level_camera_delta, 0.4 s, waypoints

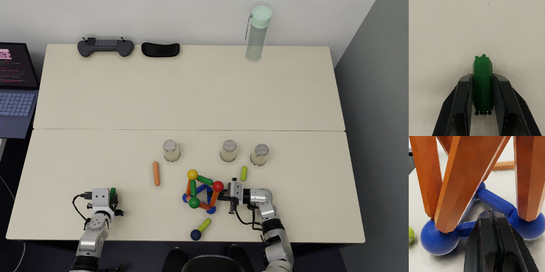R 12 987 247, -98 16 10, 9 -2 100, 0. L -306 986 244, 1 63 77, 100 0 -1, 17. Camera 1020, -1 91 42, 100 1 0

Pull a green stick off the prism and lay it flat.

R502505498497501500500 L493524496498498501483
